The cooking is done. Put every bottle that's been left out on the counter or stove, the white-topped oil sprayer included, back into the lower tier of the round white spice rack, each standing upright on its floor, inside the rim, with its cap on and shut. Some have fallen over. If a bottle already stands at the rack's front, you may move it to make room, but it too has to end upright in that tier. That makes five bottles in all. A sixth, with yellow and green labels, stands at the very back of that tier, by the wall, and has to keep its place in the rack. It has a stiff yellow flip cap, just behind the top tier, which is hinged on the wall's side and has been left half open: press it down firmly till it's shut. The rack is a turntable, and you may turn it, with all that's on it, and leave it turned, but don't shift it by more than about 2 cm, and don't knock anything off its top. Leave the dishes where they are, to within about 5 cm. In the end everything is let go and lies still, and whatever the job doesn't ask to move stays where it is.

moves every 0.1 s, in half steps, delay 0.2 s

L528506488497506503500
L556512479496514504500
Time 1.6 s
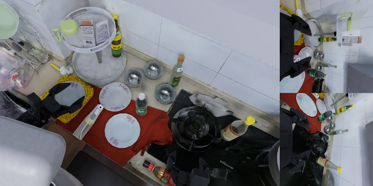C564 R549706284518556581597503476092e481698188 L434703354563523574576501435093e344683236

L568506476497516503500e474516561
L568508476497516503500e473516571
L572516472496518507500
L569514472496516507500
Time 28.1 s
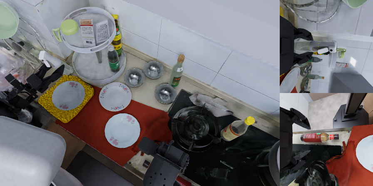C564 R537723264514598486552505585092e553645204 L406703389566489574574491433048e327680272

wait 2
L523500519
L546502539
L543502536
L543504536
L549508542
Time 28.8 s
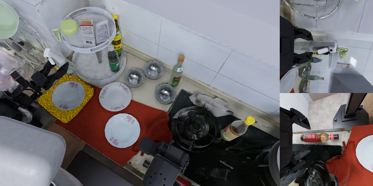C564 R537723264514598486552505585092e553645204 L413702394566489574574491433048e331683277

L541504535
L536514532496498504490
L537532533492498511490
L533544524489500520490
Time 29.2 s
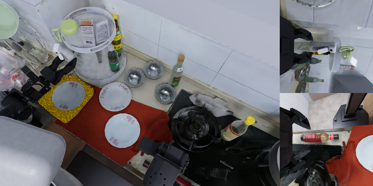C564 R537723264514598486552505585092e553645204 L420704401566490574574491433048e336686282

L517546514488500524490
L509532506492502517490
L509524503493502513490
L506528503492500514490
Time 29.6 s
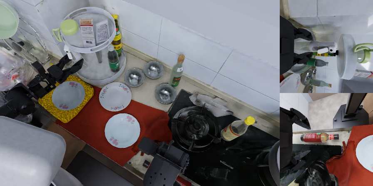C564 R537723264514598486552505585092e553645204 L426713405566505575575496434048e336685288

L504524501492500514490
L503518503493500510490
L503514503496500507490e503502503
L501514501497500506490e504504501
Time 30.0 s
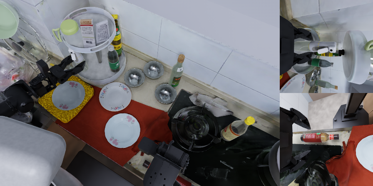C564 R537723264514598486552505585092e553645204 L426718405565515574575499434048e335683290

L500510503499500504490
L499510504
L499516501
L499514501
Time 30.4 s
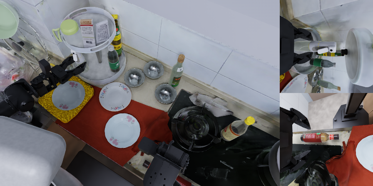C564 R537723264514598486552505585092e553645204 L427720405565518574575500434048e335684291

L499512499
L497512497
L497512497
L497512497
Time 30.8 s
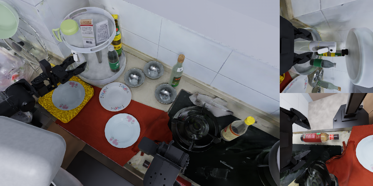C564 R537723264514598486552505585092e553645203 L427721406565517574575501434048e336684291

L497512497
L497510497
L497510497
L497510497
L497510497
L497510497
L499510499
L499510499
L499510499
L499510499
L499508499
R494528489499498501500 L497506497499498501521
R488556478 L496504496499498501521
R484562471 L499502496497500500519
R494566475 L501486501501502499508
R504572482 L500484503
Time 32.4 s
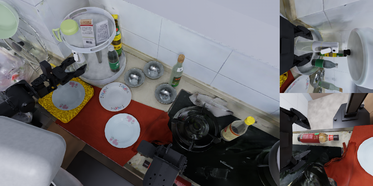C564 R536729262514598487551504586092e552647203 L426723405564520574575500434062e336684290

R508568483 L499486504
R504538490497500500460 L481474482
R500512494497500500460 L464462462
R500502500500500500460 L473470474
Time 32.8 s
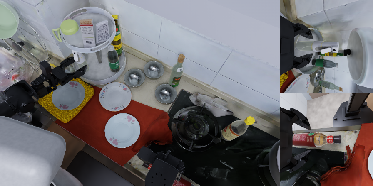C564 R536742259514598486551505586090e551651201 L426723404565520574575500434067e334683290

R503500500500500500460 L473470474
R501500499500500500460 L468464466
R501500499500500500460 L471468472
R501500499500500500460 L478468479
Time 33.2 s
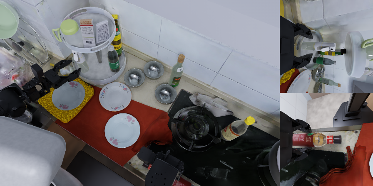C564 R536743259513598486551506586059e551651201 L419719397565520574575500434067e328678284

L481466482
L484466485
L487470487
L489472492
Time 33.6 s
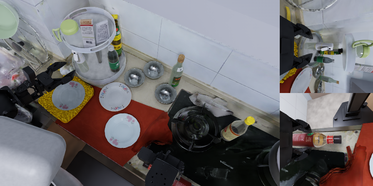C564 R536743259513598486551506586059e551651201 L414714391565520574575500434067e322673279

L491474494
L496478496
L497478497
L497480497
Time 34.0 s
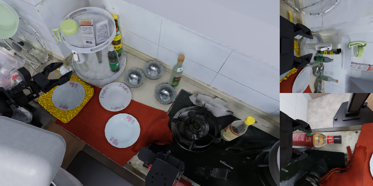C564 R536743259513598486551506586059e551651201 L412712389565520574575500434067e320670277

L497478497
L497480497
L497482500
L500484503
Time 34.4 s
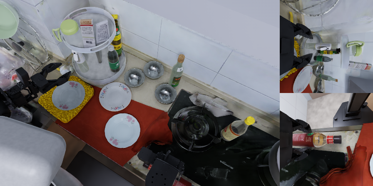C564 R536743259513598486551506586059e551651201 L411711387565520574575500434067e319669276

L503486503
L503486503e504506496
L503486503
L503484506
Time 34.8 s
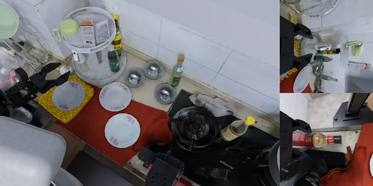C564 R536743259513598486551506586059e551651201 L411711387565520574575500434067e319669275

L503484506
L504486504
L504486504
L504486504
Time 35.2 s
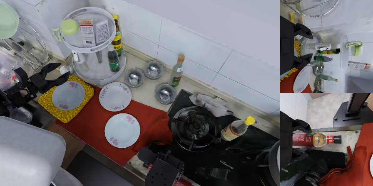C564 R536743259513598486551506586059e551651201 L411710387565520574575500434067e319669274

L503488503
L503488503
L501490504
L501490504
L501490504
L503492503
L503492503
L501494501
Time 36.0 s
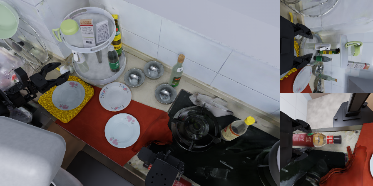C564 R536743259513598486551506586059e551651201 L411710387565519574575500434067e319669274

L501494501
L501494501
L501494501
L501496501
L501494501
L500496500
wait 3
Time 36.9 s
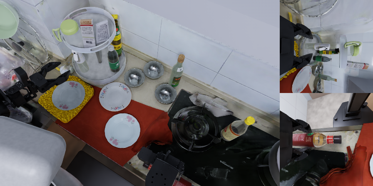C564 R536743259513598486551506586059e551650201 L411709388565519574575501434067e319669275

R500460500
R500420500
R504398515
R499396521508500500490
R486422543516498507490
R477446558520498511490
